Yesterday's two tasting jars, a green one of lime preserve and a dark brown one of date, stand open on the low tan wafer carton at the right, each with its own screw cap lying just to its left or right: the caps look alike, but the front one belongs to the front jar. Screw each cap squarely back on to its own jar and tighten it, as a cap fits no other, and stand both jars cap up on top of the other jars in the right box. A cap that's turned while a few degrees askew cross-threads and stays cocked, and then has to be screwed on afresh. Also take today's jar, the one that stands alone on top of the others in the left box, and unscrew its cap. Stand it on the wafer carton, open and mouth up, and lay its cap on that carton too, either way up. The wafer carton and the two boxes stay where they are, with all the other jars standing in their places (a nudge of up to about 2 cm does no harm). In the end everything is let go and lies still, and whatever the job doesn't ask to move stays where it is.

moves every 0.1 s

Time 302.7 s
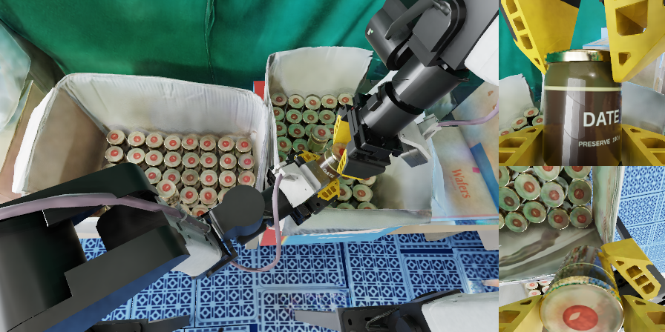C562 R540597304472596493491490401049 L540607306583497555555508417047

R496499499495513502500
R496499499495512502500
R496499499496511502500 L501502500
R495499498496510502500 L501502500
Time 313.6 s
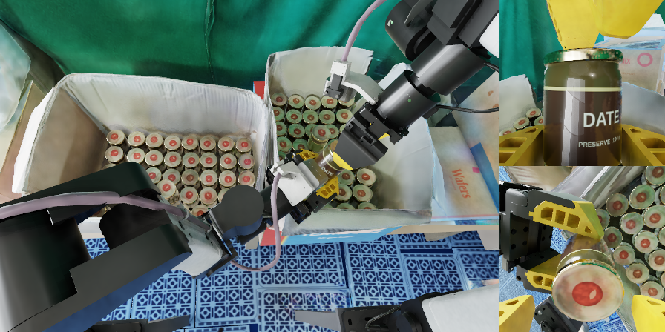C562 R544594305462591485565538566065 L540607307582495556557507418047

R500500500470570489500
R500503501478551491500
R499505503486531493500
R499508504493515495500
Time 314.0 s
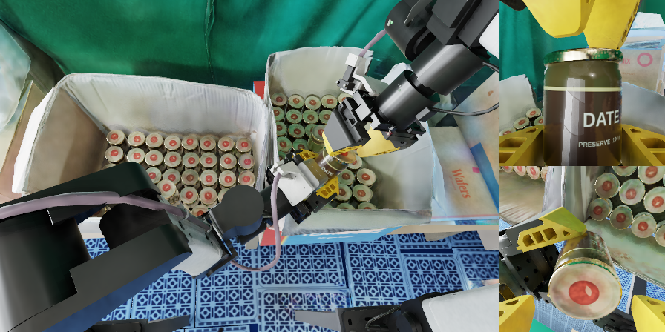C562 R543594305461591484589541519065 L540607307582495556557507418047

R498510505496507496500
R499508504498503496500
R499509502498502497500
R500509501499501497500
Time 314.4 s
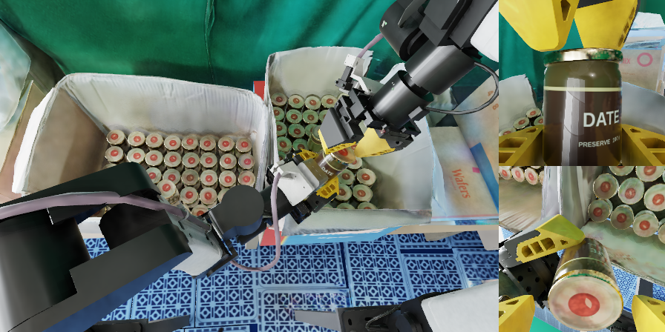C562 R542595306461591485590541515065 L540607307582495556557507418047

R500509500499500497500
R501509498498500497500
R502508498498500497495
R502509498498500497495
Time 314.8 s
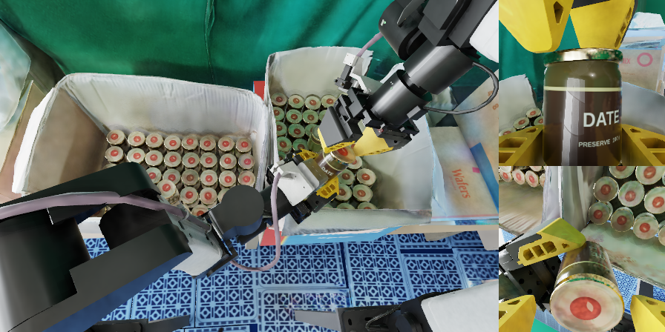C562 R542595306461591485590541515062 L540607307582495556557507418047

R502509498498500497500
R502509498498499497500
R502508497498499497500
R502506498498499497500
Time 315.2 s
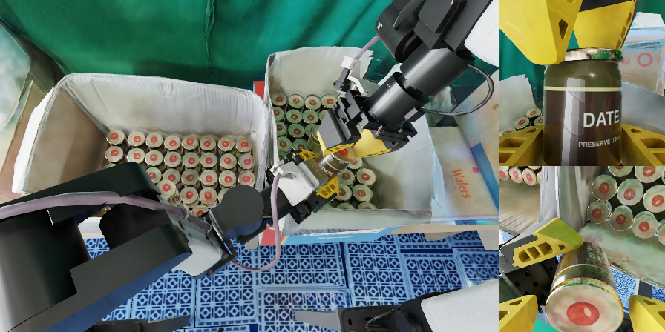C562 R542596306462591484591540515061 L540607307582495556557507418047

R502504499499500498495
R502502499500500499495
R501501499500500499490
R500499500500500500490
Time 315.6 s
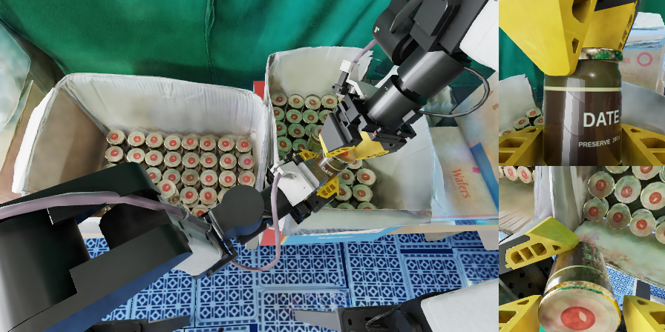C562 R542597306464592483591539515051 L540607307583496556556507418047

R500499500501500500490
R501499501501501500490
R501499501501501500495
R501499501501500500495
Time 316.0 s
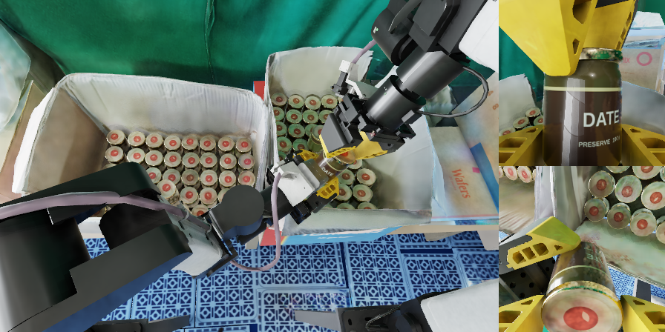C562 R542597305464592483591538514048 L540607306583496556556507418047

R501499501501500500495
R501499501501500500505
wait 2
R499501500
R499502500
R499502499503492501500
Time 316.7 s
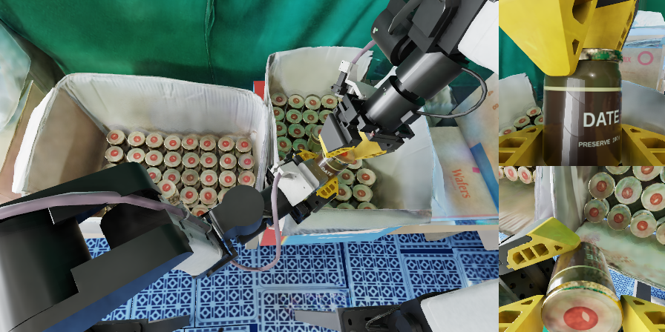C562 R542598306464592483591539515048 L540608307582496557557507418047

R500501499506484502500
R500501499509477503500 L500498499
R500500499510473504500 L500498499
R500500498511471504500 L500498499
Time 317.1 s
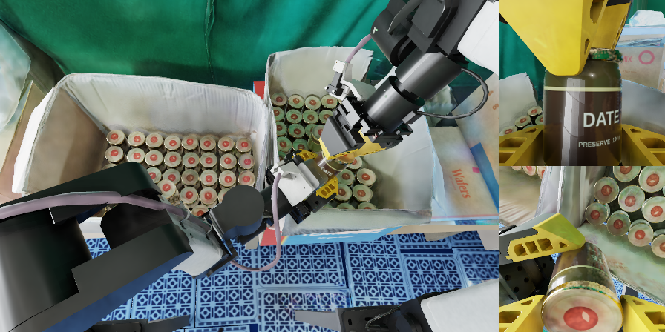C562 R542598306463592484586540532048 L540608307582496557557507418047

R500500498512469504500 L500498499
R500500498512468504500 L500498499
R500500498512469504500 L500498498
R500500498512469504500 L501498498
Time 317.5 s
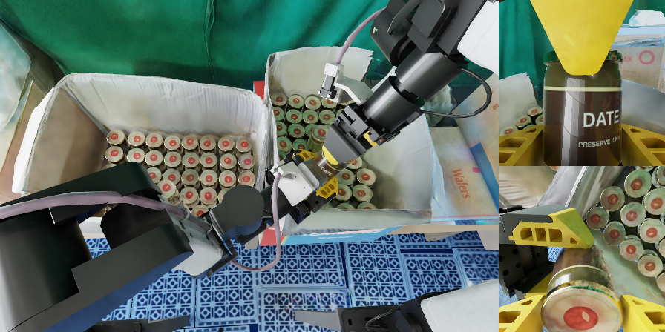C562 R542598307464592484571539558048 L540608307582496557557507418047

R500500498512469504500 L501498499
R500500498512469504500 L500499499
R500500498512469504500
R500501498512469504500
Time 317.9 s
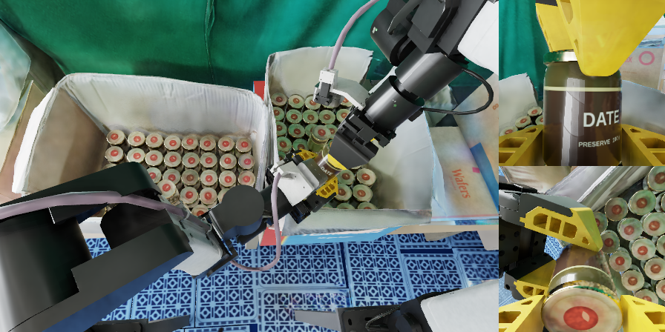C562 R542598307463592484551534579048 L539607307582496557557507418047

R500501498512469504500
R501501498512469504500
R501501498512469504500
R500501498512469504500
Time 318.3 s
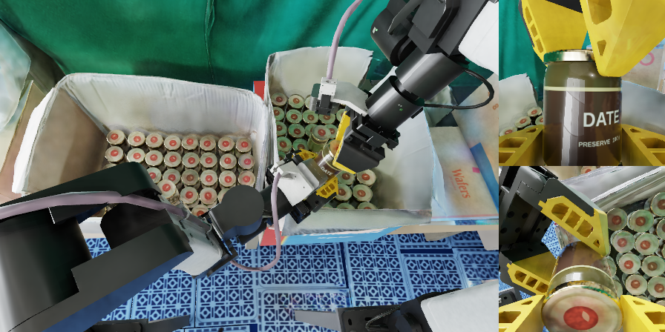C562 R542598307464592484526526593048 L540607307582496557557507418047

R500501498511469504500
R500501498511470503500
R501501498512469503500
R501501498508477502500
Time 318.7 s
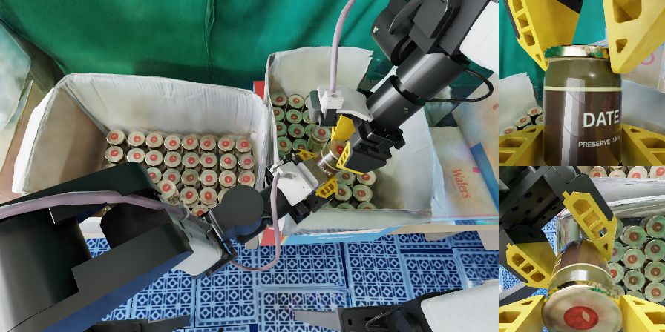C562 R542597308464592485500516599048 L539608307582496557557507418047

R500502498505484501500
R500502498503491500500
R500502498501494500500
R500502498501496500500
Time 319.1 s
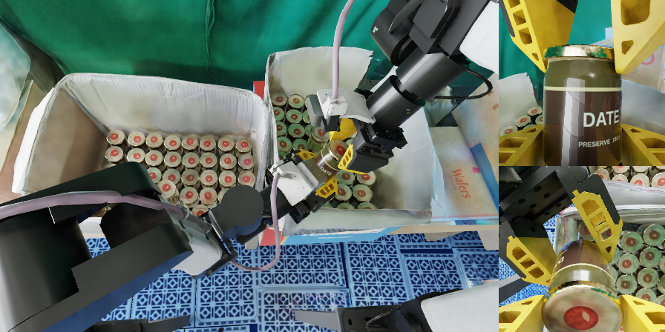C562 R541597308464592485492513599048 L539608307582496557557507418047

R501502498500496499500
R500502498
R500502498
R500502498
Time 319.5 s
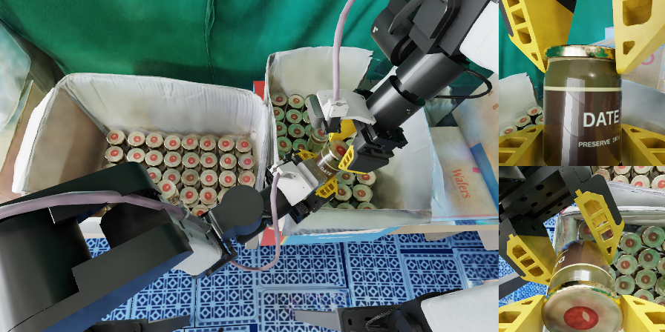C562 R541597308464592485489512599048 L539608307582496557557507418047

R500501498
R500501498
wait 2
R500499500
R501497500
R500497500
R500497501
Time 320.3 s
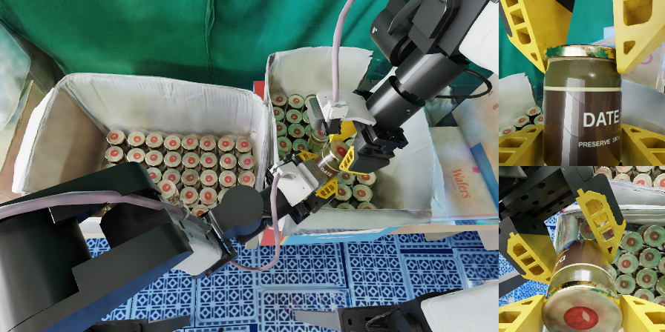C562 R542597307465592484489512599048 L540608307583496556556507418047

R500497502 L499499502
R500497502 L499499502
R500497502 L500499501
R500497502
R500498502 L499499502
R500498502 L499500502
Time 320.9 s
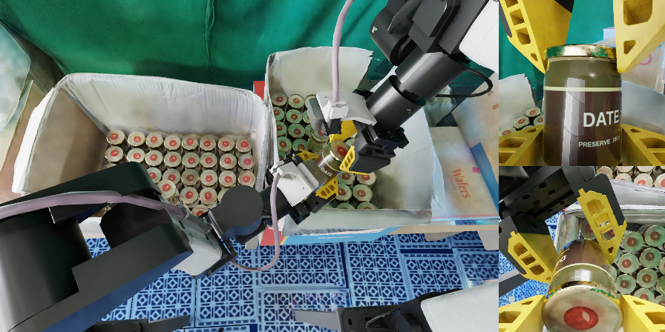C562 R542597307465592484488513598048 L540607306583496556556507418047

R500499502
R500499502
R500499502
R500499502
R500499502
R500499502
hold
R500499501501501501514
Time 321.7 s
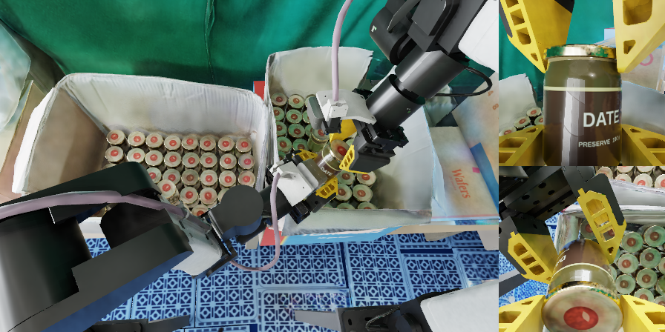C562 R542597307465592484488513598050 L539607307582496557557507418047

R500499501501501501505
hold
R499499499
R499499499
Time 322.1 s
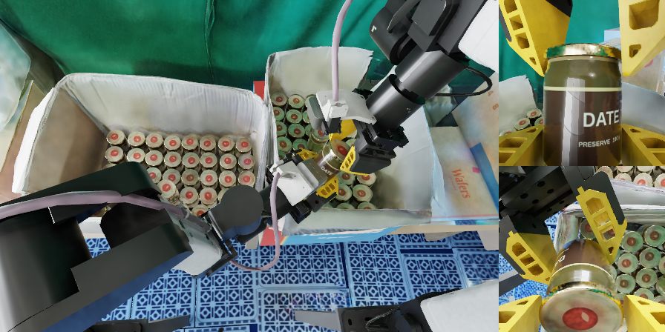C562 R542597307466592484488513598053 L540607307582495556557507418047

R499499498
R499499499
R499499498500500501511
R499499498500500501511
R499499499500500501506
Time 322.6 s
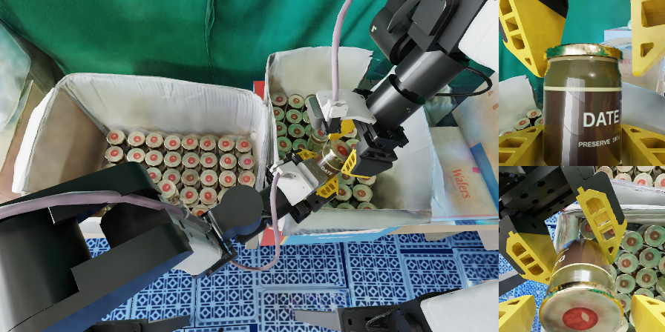C562 R542597307466592484488513598063 L540607307582495556557507418047

hold
R499499499
hold
R503494499
R506489499501501502500
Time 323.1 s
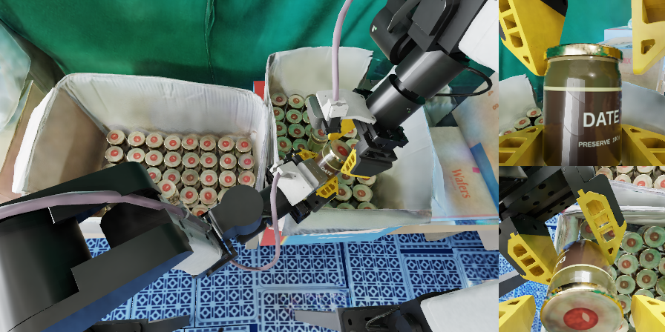C562 R542597307465592484488513598063 L540607307582495557557507418047

R506489501
R503490501
R501492501
R501493501
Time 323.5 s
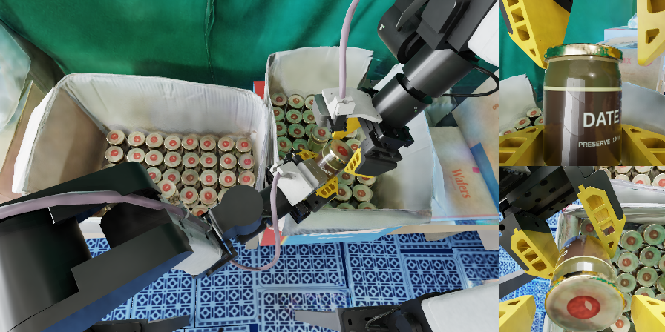C562 R543596307464592484490513599063 L540607307582495557557507418047

R501493501
R501493501
R500494502
R500496501
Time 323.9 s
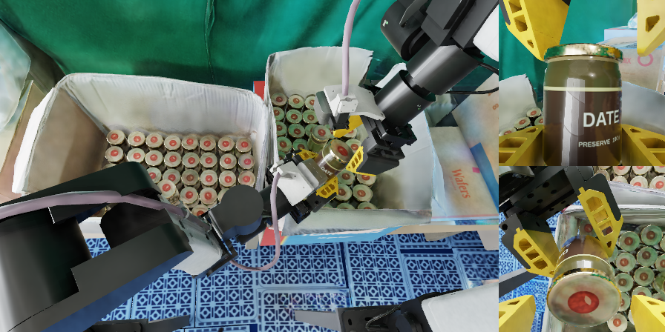C562 R543595308463592485489511599063 L540607307582495557557507418047

hold
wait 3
R500503501499500501500
R499506502498499502500
R498507502
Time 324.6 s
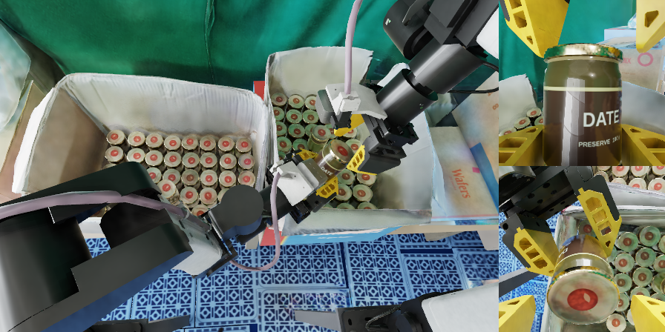C562 R543594308462591486488511599063 L540607307582495557557507418047

R497509501
R497511501
R498511500497500500500
R498511499496500500500
R498511499497500500495
